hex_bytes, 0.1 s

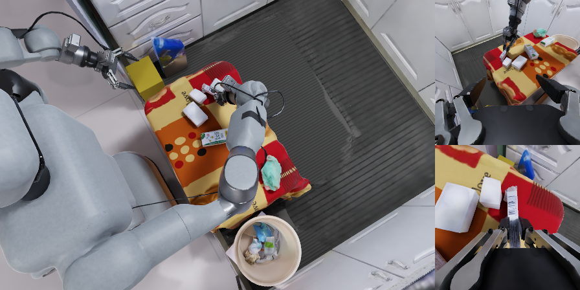R -7 1144 459, -35 86 37, 55 -13 82, 19. L -285 972 460, 78 62 -5, -6 0 -100, 100. Camera 1700, 0 98 21, 100 0 0

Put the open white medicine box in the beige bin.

800800800800800800DBF800800800800800800000
